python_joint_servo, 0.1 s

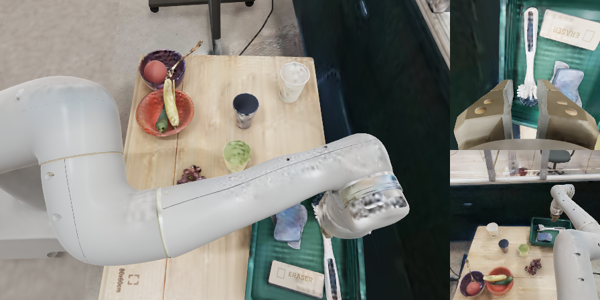R joints 0 68 25 23 -24 81 -75, 808 -255 168, 20 -1 -98, -98 5 -20, 32. Camera 556 -406 853, 2 45 -89, 100 -4 0
arm.servo_j([-0.001, 1.184, 0.441, 0.399, -0.415, 1.414, -1.314])
arm.gripper.move(0.032)

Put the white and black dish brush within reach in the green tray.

arm.servo_j([0.000, 1.184, 0.439, 0.394, -0.413, 1.418, -1.316])
arm.gripper.move(0.033)
